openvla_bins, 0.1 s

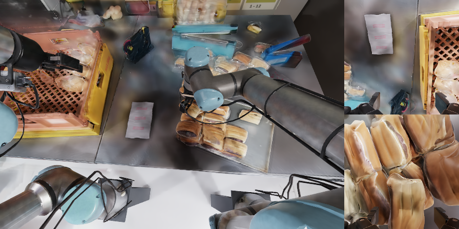R 92 -43 733, 5 44 90, -63 71 -31, 87. L -325 -143 466, 9 -4 100, -99 -6 9, 87. Camera 757, -5 -44 -90

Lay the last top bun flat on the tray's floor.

128 128 128 128 128 128 243 128 128 128 128 128 128 254
